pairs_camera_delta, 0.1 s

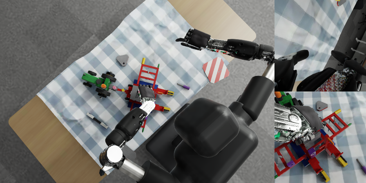R 214 -249 993, -69 -17 70, -69 -15 -71, 42, tips 16 18 146, -1 83 140, -2 40 81, -17 39 79, -33 39 78. L 37 18 998, -6 8 99, 24 -97 10, 16, tips 4 33 145, 19 74 135, 14 40 79, 28 40 75, 44 41 72. Camera 1104, 0 -10 -99

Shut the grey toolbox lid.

R: position x=+0 y=+0 z=+0 rotation rx=+0.0 ry=+0.0 rz=+0.0 grip=+6 thumb thumb_x=+0 thumb_y=+0 thumb_z=+0 index index_x=+0 index_y=-1 index_z=+0 middle middle_x=+0 middle_y=+0 middle_z=+0 | L: position x=+5 y=+1 z=+1 rotation rx=-0.1 ry=+0.1 rz=+0.6 grip=+15 thumb thumb_x=+0 thumb_y=-2 thumb_z=+1 index index_x=+1 index_y=+4 index_z=+1
